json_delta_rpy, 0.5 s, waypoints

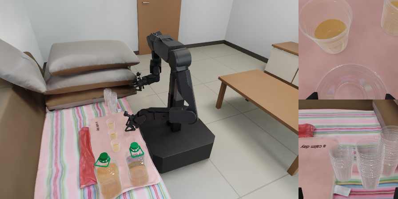R 342 -159 216, 97 0 -26, 0 -100 0, 84. L 480 170 86, 68 -24 -69, -35 -94 -2, 59. Base. Camera 672 1168 1018, -28 -78 -56, -94 34 0

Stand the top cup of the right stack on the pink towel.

{"right": {"position": {"x": 0.2, "y": 0.0, "z": -0.1}, "rotation": {"roll": 0.0, "pitch": 0.0, "yaw": -0.1}, "grip": 0.85}, "left": {"position": {"x": -0.6, "y": 2.0, "z": -3.6}, "rotation": {"roll": 0.3, "pitch": 0.4, "yaw": 0.1}, "grip": 0.80}}
